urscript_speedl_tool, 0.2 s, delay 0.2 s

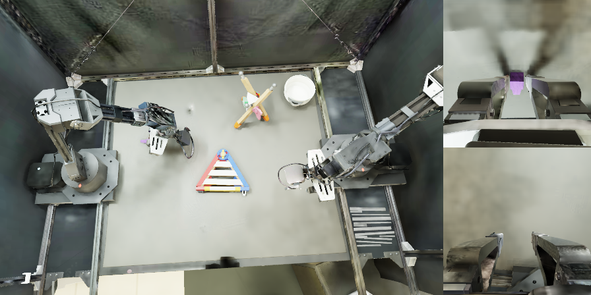R 265 896 204, -17 99 -3, -14 0 99, 33. L -283 1008 395, -47 88 3, -6 0 -100, 18. Camera 1022, -1 94 34, 100 1 0

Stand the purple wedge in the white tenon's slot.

speedl(in_tool([0.000, 0.000, 0.000, 0.00, 0.00, 0.00]), a=5) # right
rq_move(122) # right
speedl(in_tool([-0.010, -0.016, -0.113, 0.08, 0.23, -0.06]), a=5) # left
rq_move(255) # left
